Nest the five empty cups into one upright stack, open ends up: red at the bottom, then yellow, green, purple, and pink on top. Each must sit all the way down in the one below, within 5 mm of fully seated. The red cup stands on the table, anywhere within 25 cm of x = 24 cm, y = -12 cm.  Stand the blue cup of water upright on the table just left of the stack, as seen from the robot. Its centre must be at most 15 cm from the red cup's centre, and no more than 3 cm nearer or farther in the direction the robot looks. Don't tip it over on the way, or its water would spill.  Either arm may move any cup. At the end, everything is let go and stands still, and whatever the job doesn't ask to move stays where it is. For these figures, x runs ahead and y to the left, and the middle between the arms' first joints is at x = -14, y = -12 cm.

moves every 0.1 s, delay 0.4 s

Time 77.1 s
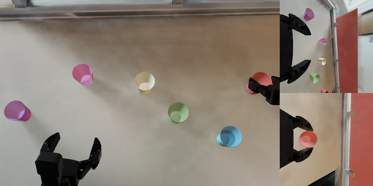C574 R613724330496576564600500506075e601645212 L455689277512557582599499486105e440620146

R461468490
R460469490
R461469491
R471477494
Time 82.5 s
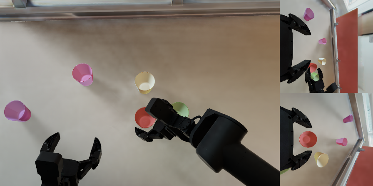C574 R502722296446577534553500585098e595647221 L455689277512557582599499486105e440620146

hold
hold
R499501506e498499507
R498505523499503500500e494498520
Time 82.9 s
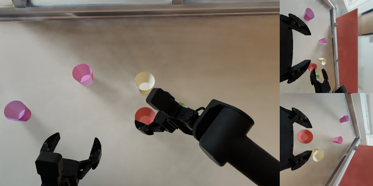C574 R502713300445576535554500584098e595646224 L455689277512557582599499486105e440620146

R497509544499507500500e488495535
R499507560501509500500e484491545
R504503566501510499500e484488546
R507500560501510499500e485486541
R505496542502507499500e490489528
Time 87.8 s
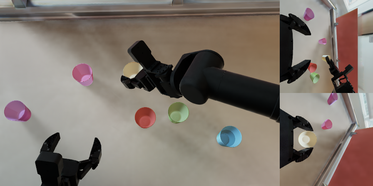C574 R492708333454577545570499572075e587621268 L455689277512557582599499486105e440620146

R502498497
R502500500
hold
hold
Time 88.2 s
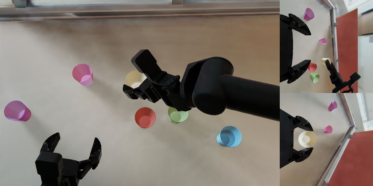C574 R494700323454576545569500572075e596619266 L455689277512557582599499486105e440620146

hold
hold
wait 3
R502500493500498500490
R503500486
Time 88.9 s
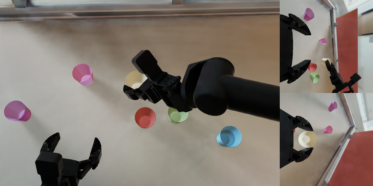C574 R495700322454576545569500572075e597619265 L455689277512557582599499486105e440620146

R505501475499495500490
R506501468499493500490
R508501466500493500490
R507502464500493500490
R507504463499494500490
R506506465499494500490
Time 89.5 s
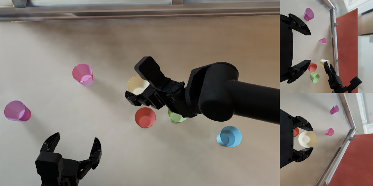C574 R496699316451576542566500575075e601619263 L455689277512557582599499486105e440620146

R504516473500493500490
R503526480500494500490
R503534488499497500490
R502536494
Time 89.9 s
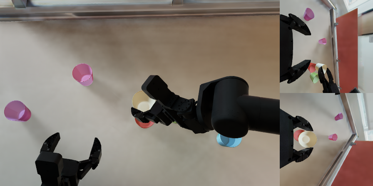C574 R500700303448577538559500581075e607618259 L455689277512557582599499486105e440620146

R500533497
R499529497
R499521498
R499514498
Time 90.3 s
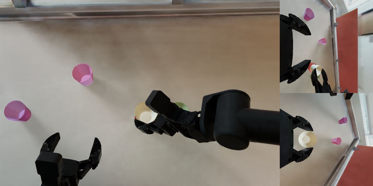C574 R502710297446576535554499584075e609620256 L455689277512557582599499486105e440620146

R499507499500500500524
R498504498500500500524
R499502498500499500522
R499499499500499500510
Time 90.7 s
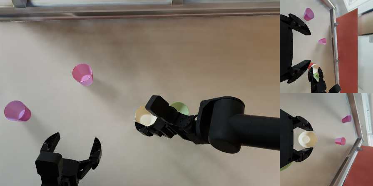C574 R502720296446576535554500584075e606624255 L455689277512557582599499486105e440620146

R501486500
R503475500
R508469504
R511470504
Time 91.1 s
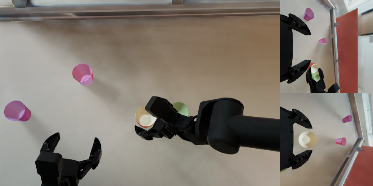C574 R502721296446576535553500584097e606624254 L455689277512557582599499486105e440620146

R508483503
R502493502
hold
hold
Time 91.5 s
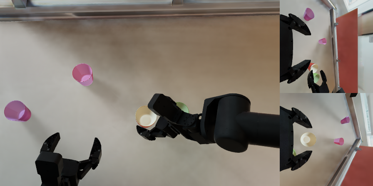C574 R504712296446577534553500585098e609621255 L455689277512557582599499486105e440620146

hold
R516505504500504500500e508499493
R553515510499511501500e525495475
R585523510499516500500e537489460
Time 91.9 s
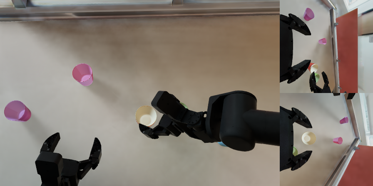C574 R505709296446576534553500585098e613618254 L455689277512557582599499486105e440620146

R579522505500513498500e531489465
R536511499500505499500e513495483
R507502499
hold
hold
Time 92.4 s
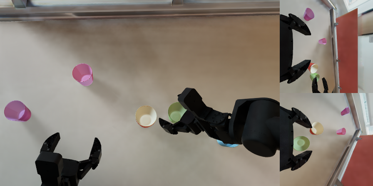C574 R527714301451576542565500576098e621616246 L455689277512557582599499486105e440620146

hold
hold
hold
R499508500 L493503503499499500493
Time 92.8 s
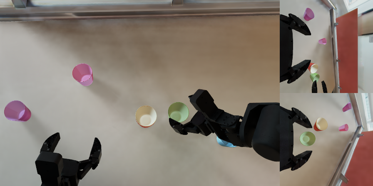C574 R533716301452576543567500574098e624615242 L455689277512557582599499486105e440620146

R498516500 L487505506499498500493
R497521498 L477508511498497500494e479508512
R497522497 L471511513497496500500e473509516
R498516498499500500460 L467511515497497502500
R498509498499500500460 L468511514497497501500
R498503499500500500460 L468511515497496501500
R498501498500500500460 L468511515497496501500e483510518
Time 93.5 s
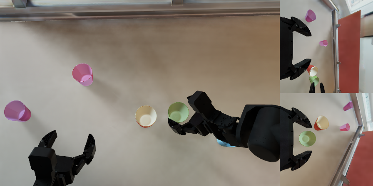C574 R532721301452576544567500574098e622618243 L449692279510559580599497490099e437622149

R498493498499500500460 L468510516497496501500e480509519
R498484498499500500460 L467511515497496501500
R494472502 L472509514498496501500
R490465502 L475508512498497501500
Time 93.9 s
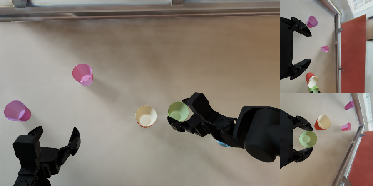C574 R532724301452576544567500574075e621619243 L436697283505563577600497495098e431627155

R488464502 L479507510498498500500
R488465502 L478507510498498500500
R487464501 L478507511498497500500
R487465501 L479506511498497501500
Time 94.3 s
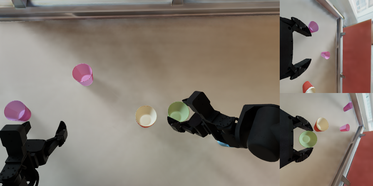C574 R531717300453577543568501574075e623616243 L424701288501566575600498501098e426631161

R490471502 L475508512498497501500e489505517
R492476502 L470510514497496500500
R495486501 L467511515497496501500
R498494502 L468510516497496501500
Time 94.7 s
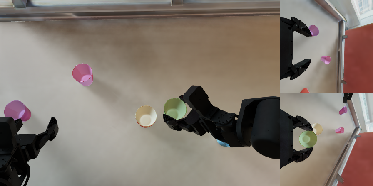C574 R526704299452577543568501574075e624612244 L416705291498569572600498504098e424634166

L468511515497496500500
L471509514498496500500
L481505509
L485504508498498500500
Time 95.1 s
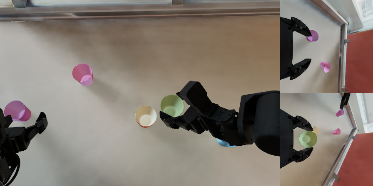C574 R523696299452576543567501574075e625610246 L404709296494572569600499509098e420636174

L484505508
L485504509499498500500
L488504506
L491502505499499500500
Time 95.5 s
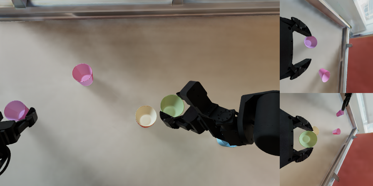C574 R523696299452576543567501574075e625610246 L395713299491574566599499514098e417638181

L493502504
L494502504
L494502504499499500500
L493501504
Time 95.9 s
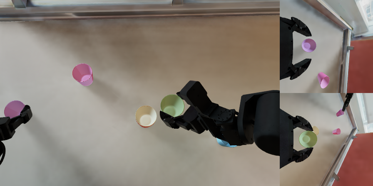C574 R523696300452576543567501574075e625610246 L389715302490576565599499516098e415639185

L494501504
L496502502
L498500502
L499499502
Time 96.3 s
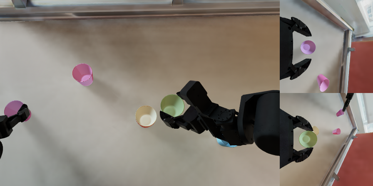C574 R523696300452577543567501574075e625610246 L387716303489576564598500517098e414639187

hold
hold
hold
R493500499500499500490 L502508502
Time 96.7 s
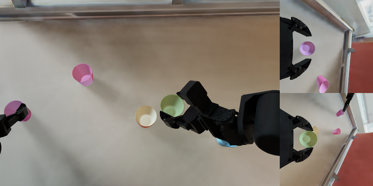C574 R523696300452577543567501574075e625610246 L385716303489577563598499518098e414639189

R486500498500497500490 L503516503
R473500496500494500490 L505522502
R466500495500493500490 L505522502
R463502495500493500490 L504515501499499500460
R464505495500493500490 L502507500499499500460
R472515496500493501490 L501502501500500500460
R480524496500493501490 L501501500500500500460
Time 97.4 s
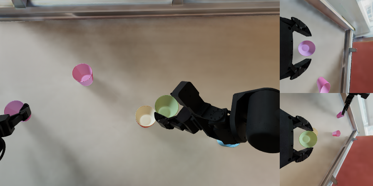C574 R516696299451577541564500577075e621612249 L386722305489576564598500517098e414640190

R491533495499496500490 L503492499500500499460
R495536495 L506484498500500499460
R499532495 L513476498
R499527495 L522475497
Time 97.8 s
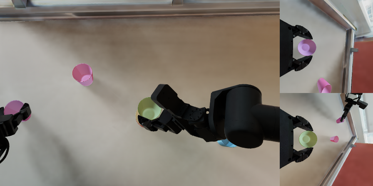C574 R504700298446576536556500583075e613617255 L386725305488577563598500518075e415641192

R498518496 L522480498
R499512496 L522482497
R498509496 L525480495
R498507497 L524483497
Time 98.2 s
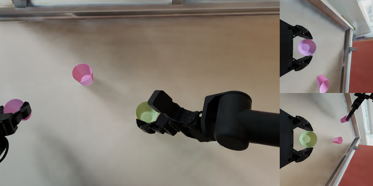C574 R503712298446576535554500584075e609622254 L390718305489577563598500518075e416641189

R497505496500499500524 L523483497
R497503497500500500524 L526480496
R498503496500500500521 L524482497
R498501497499499500510 L519485498
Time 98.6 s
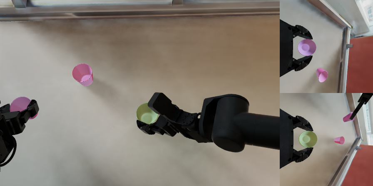C574 R503717297446576535554500584075e608623254 L400710304489577563598500518075e419642187

R498499497 L517487497
R500487497 L521484498
R501475497 L522482499
R507470499 L523481500
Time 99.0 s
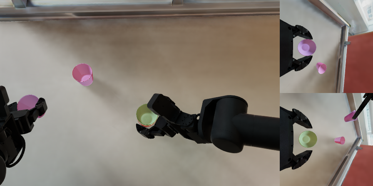C574 R503717297446577535554500584097e607624254 L409703304489577563598500518075e423643185

R511470498 L523481500
R508483498 L515488501e501501502
R501493500 L506495501e495498500
R499499498 L498501499
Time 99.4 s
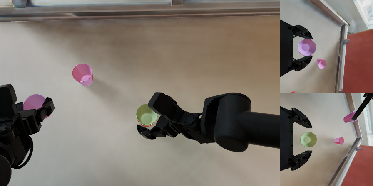C574 R504712296446577534554500584098e610621254 L417697302489577563598500518075e427645186

R499500498 L499502498
L499501498
hold
hold
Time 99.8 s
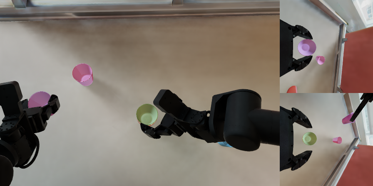C574 R507706296446577534554500584098e614618253 L422693303489576564598499518075e429646186

hold
hold
R506501497500501500500 L508500500500503500490
R513502496500502500500 L515500499500505500490
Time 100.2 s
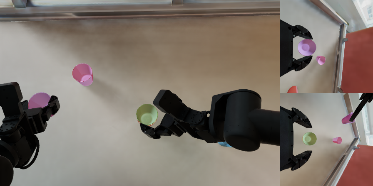C574 R506706296446577534554500584098e614618253 L421693303489577563598499518075e428646186

R525505494500504500500 L526500498500509500490
R531505492500505500500 L533501497500511500490e484492498
R534507489500505500500 L536501496500512500490e482492500
R533506489500505500500 L536502495499513501490
R534507489499505499500 L537501495499513500490
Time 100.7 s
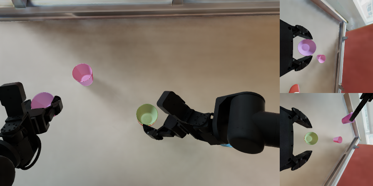C574 R510706295446576536555500583098e616617251 L425693303492577564599499513075e427645186

R533506490499505500500 L537500497500513500490
R533506490500505500500 L536499498500513500490
R534507488500504500500 L536499498500513500490
R533506488499504500500 L536499498501512500490
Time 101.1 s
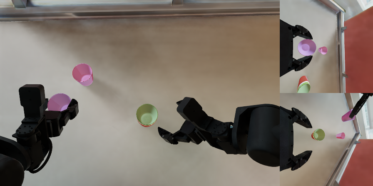C574 R523708292449576540561500579098e624613243 L439693302503577564600500496075e421643186

R534506489499505500500 L537499498501512500490
R533506490499505500500 L537499497500513500490
R534507489499505499500 L536499498500513500490
R534507490500505499500 L536499498500513500490
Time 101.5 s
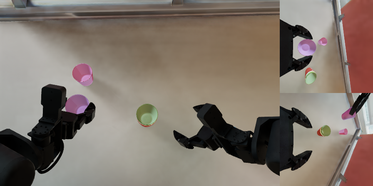C574 R537710289452576543567500575098e631609236 L454693301514577562598500478075e417641189

R534507490500505500500 L536500498500512500490
R535507489499505500500 L535500498500512500490
R535507489499505499500 L535500497500513500490
R535507490500505499500 L534499498501513501490
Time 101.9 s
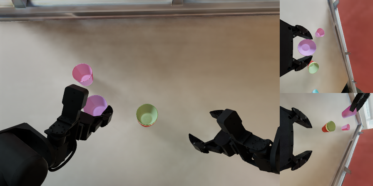C574 R550712286455576547572500570098e635604229 L469693300526577559592499461075e415641195

R534507489500504500500 L535499498501512501490
R531506490499504500500 L536500497500512500490
R527506492499504499500 L536500498500513500490
R518504494 L536501498500513500490e504499530
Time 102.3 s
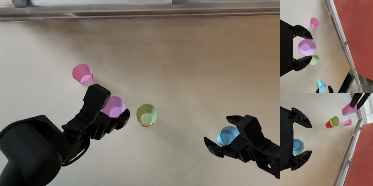C574 R563714283459576550577500564098e638599224 L483693299536577553584499445075e414642203

R513503495 L535503498500512500490
R507501498 L528514499500512500490
R504501499 L521523500501512500490
L508532499500507501490
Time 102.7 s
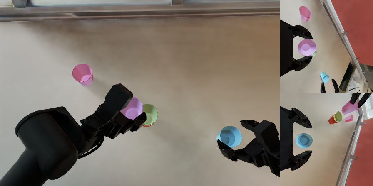C574 R575716280461576552580500560098e639596220 L497694298544577546573499431075e415642213

L501535499
L499533499
L499530499
L500522498
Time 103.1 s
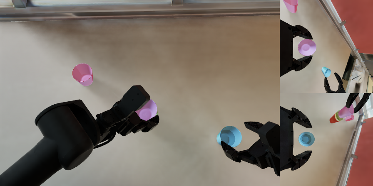C574 R577716280462576552580500559098e640595219 L508700298552576539561499421075e415641222

L501514497
L501507498500500500524
L501504499500500500524
L501502499500500500522
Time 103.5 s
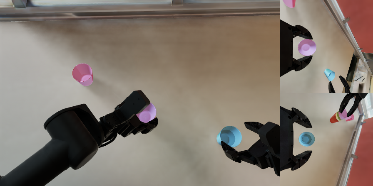C574 R577716279462577552580500560098e640595219 L507712298552576539560500420075e415641222

L502499499500500500510
L500489500
L499482501
L498481504
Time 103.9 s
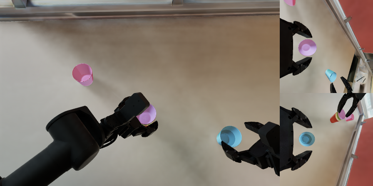C574 R577716279462577552580500560098e640595219 L507714298552576539560500420092e416642221

L498489503
L497491504
L496492504
L496490505
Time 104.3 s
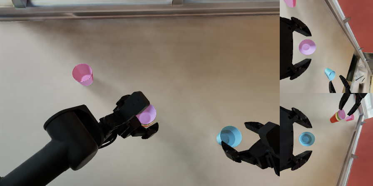C574 R577716279462577552580500560098e640595219 L507710297552577538560499420099e415641221

L496491504
L497493504
L497493504
L497492504
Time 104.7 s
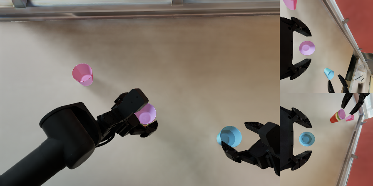C574 R577716279462577552580500560098e640595219 L506706298552577538560499420099e414641222

L498494503
L499497502
hold
hold
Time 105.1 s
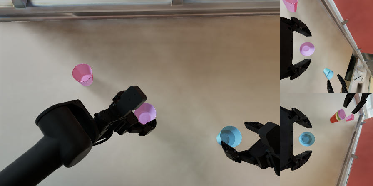C574 R577716279462577552580500560098e640595219 L505704299552577538560499420099e413640222

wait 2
R500508500 L494501505500499500500
R499516500 L488502510500497500500
R497521499 L478505517500494501500
R498521499 L474506519500492500500
R499514499500501500460 L471508520500491500500
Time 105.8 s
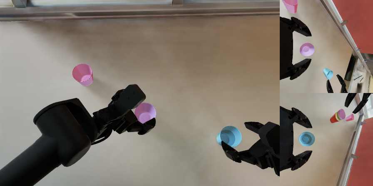C574 R577717280462577552580500560098e640596220 L504703299552576538560499420099e413639223

R499507499500501500460 L471508520500492501500
R498503500500500500460 L471508520499492501500
R499501501500500500460 L471507521500491500500
R499496501500500500460 L470508520500491500500
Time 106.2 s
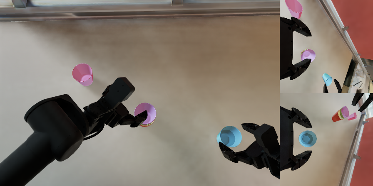C574 R577724279462577552580500559096e638601222 L496704306548576543567500425099e411639222

R498491500500500500460 L470510519499492500500
R490481503 L471509520500492500500
R483474507 L471508520500492500500
R474471511 L473508519500492500500
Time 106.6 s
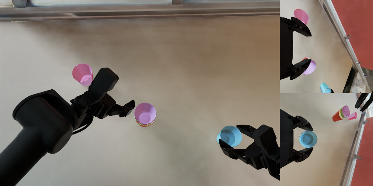C574 R577725279462577552581500559075e638601222 L484706314543576548575500434099e410638221

R471472511 L475508518499492500500e506504500
R476478509 L484505513500495500500
R477479509 L484506513500495500500
R475478509 L480508514500494500500
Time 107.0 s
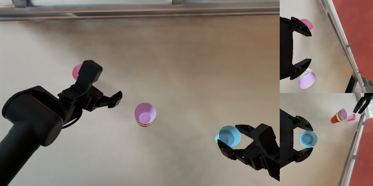C574 R573718279463577551581500559075e639598221 L472709322537576553582500442099e409638221

R476479509 L483505513500495500500
R474479509 L483504514500495500500
R472478509 L481505517500494500500
R473479509 L483504514500494500500
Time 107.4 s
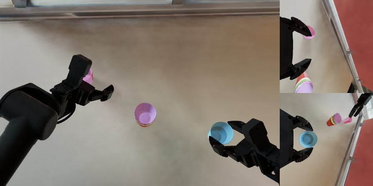C574 R564710281463577551581499559075e639596222 L464712328533577555586500449099e411639222

R474479509 L483504514500494499500
R475479507 L483505515500494499500
R474478508 L483505514500495500500
R479482508 L489502511501497500500
